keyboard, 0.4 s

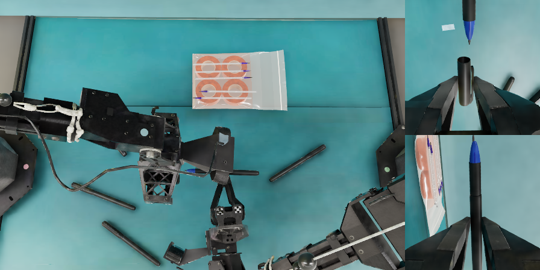R 38 697 134, -9 -1 100, -1 -100 -1, 9. L -69 691 153, 1 100 1, -6 1 -100, 12. Camera 801, 0 95 30, 100 0 0

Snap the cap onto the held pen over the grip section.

R> x9 L> d1 x12
